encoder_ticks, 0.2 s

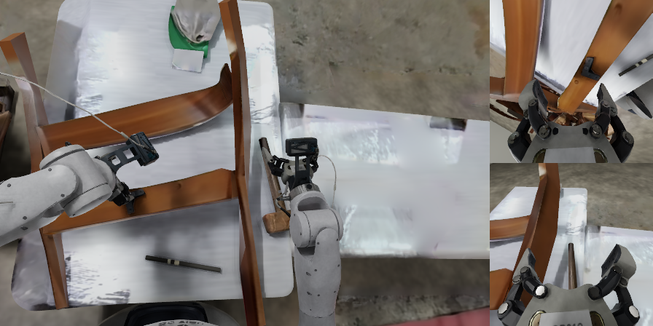R joints -82 -70 88 -118 -70 3 53, 553 -245 198, 95 13 -29, 14 -99 0, 126. L joints 23 -42 -27 -114 22 5 -88, 432 162 191, 34 -10 -94, -76 -61 -20, 98. Camera 154 13 1002, 39 -17 -91, 0 -98 18
1113,1255,3054,704,1247,2079,2651,126,2314,1572,1738,745,2294,2111,1052,98

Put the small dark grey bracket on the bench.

1113,1255,3054,704,1247,2079,2651,126,2219,1554,1852,752,2250,2095,1049,92
